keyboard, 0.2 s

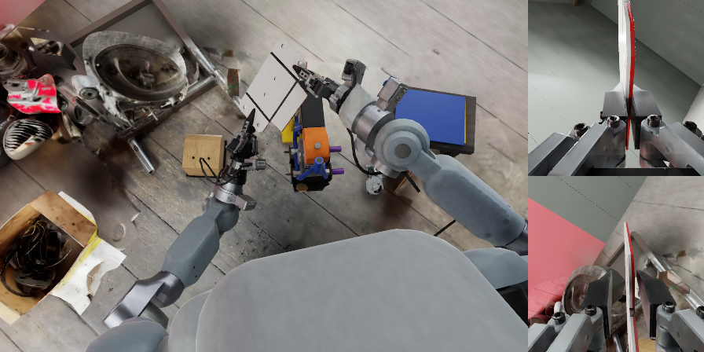R 80 743 433, -59 35 72, 67 72 20, 22. L -25 863 381, 31 -50 81, 68 71 19, 4. Camera 1203, 0 97 24, 100 0 0

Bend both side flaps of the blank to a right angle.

R> a2 w5 L> x4
